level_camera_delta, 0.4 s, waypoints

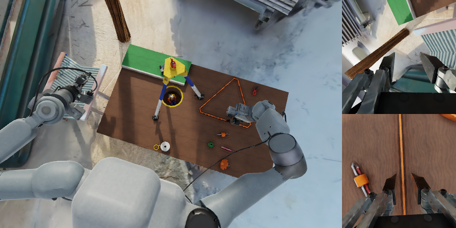R 319 1350 302, -33 94 10, 31 1 95, 25. L -357 994 405, 14 71 69, -62 61 -50, 43. Camera 1541, 0 97 24, 100 0 0

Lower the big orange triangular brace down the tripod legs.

R491526505501501500499 L500500500500500500501
